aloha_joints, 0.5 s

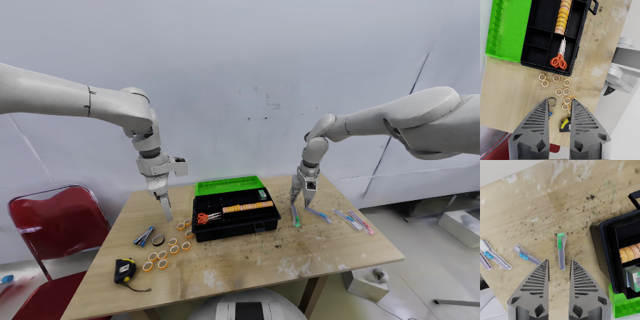R joints 26 -24 -135 -48 -18 49 33, 482 -248 86, 14 -2 -99, 16 99 0, 53. L joints -47 52 130 -104 -54 60 -44, 348 288 187, 0 0 -100, -91 -41 0, 57. Base. Camera -120 26 672, 87 0 -50, -1 -100 -1
[-0.818, 0.913, 2.263, -1.817, -0.940, 1.053, -0.771, 0.47, 0.457, -0.414, -2.360, -0.843, -0.315, 0.861, 0.570, 0.44, 0.000, 0.000, 0.000]

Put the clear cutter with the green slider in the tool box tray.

[-0.818, 0.913, 2.263, -1.817, -0.940, 1.053, -0.771, 0.49, 0.425, -0.424, -2.371, -0.902, -0.380, 0.774, 0.513, 0.37, 0.000, 0.000, 0.001]
